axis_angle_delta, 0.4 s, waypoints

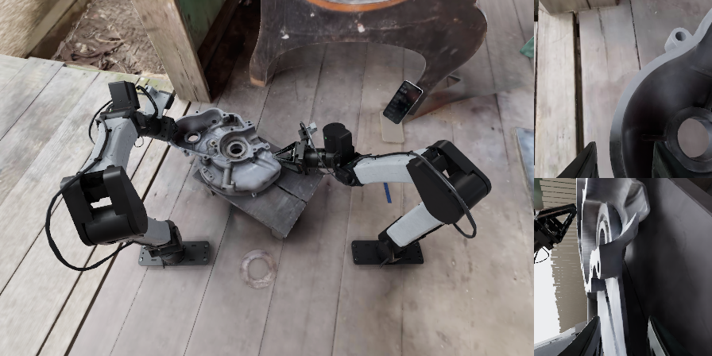R 251 5 139, 20 93 -30, 4 -31 -95, 31. L 350 337 163, 59 -21 -78, -32 -95 1, 36. Camera -198 40 850, 47 0 -88, 0 -100 0

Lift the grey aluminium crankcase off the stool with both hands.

right position: 0.6 2.5 -0.5; rotation: 0.81 -0.32 0.48 3.0; gripper: 3.2
left position: 1.1 0.0 -1.5; rotation: 0.25 -0.82 0.52 1.6; gripper: 3.6
